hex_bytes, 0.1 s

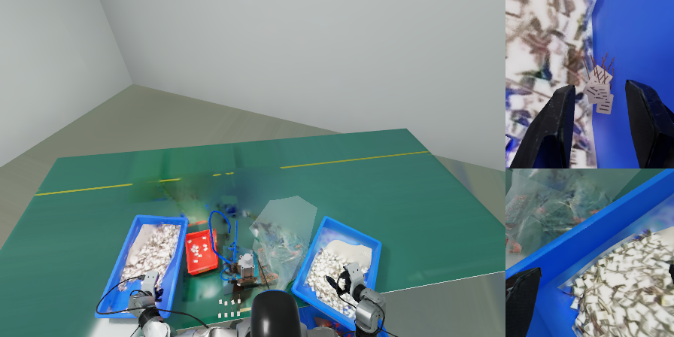R 345 897 273, -36 59 72, 92 9 38, 82. L -385 1064 243, 4 91 42, 100 -2 -4, 29. Camera 1094, 2 74 67, 100 -2 0

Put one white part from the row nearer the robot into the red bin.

80080080080080080000080B8167B180082B800A7F
